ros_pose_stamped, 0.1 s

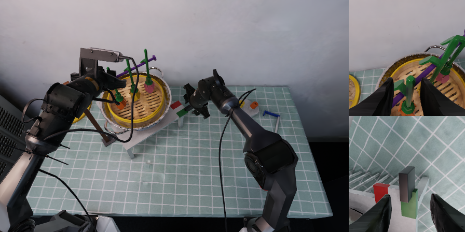R 426 -78 153, 27 21 -94, -76 -55 -34, 39. L 396 184 381, 82 -7 -57, -13 -99 -6, 27. Camera -17 -15 849, 50 1 -87, 1 -100 0
right_pose: {position: {x: 0.4262, y: -0.0784, z: 0.1533}, orientation: {x: -0.878, y: 0.447, z: -0.073, w: 0.156}}
right_gripper: {position: 0.0391}
left_pose: {position: {x: 0.3957, y: 0.1841, z: 0.3815}, orientation: {x: 0.883, y: -0.069, z: 0.465, w: 0.005}}
left_gripper: {position: 0.0272}

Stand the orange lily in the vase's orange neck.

right_pose: {position: {x: 0.4301, y: -0.0813, z: 0.1648}, orientation: {x: -0.876, y: 0.447, z: -0.088, w: 0.158}}
right_gripper: {position: 0.0403}
left_pose: {position: {x: 0.3963, y: 0.1827, z: 0.3799}, orientation: {x: 0.882, y: -0.070, z: 0.466, w: 0.008}}
left_gripper: {position: 0.0279}
